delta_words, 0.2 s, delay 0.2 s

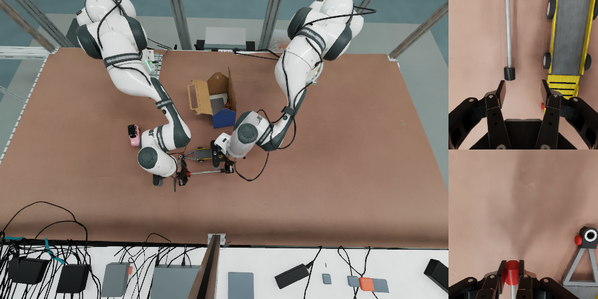R -184 884 163, 15 99 2, -13 0 99, 20. L 7 861 213, -22 98 -5, -13 2 99, 56. Camera 932, 1 95 32, 100 -1 0

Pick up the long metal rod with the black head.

R right 28 down 13 near 1 cw 1 tipleft 1 close 20 L right 20 up 11 tipaway 1 cw 2 tipleft 2 close 1
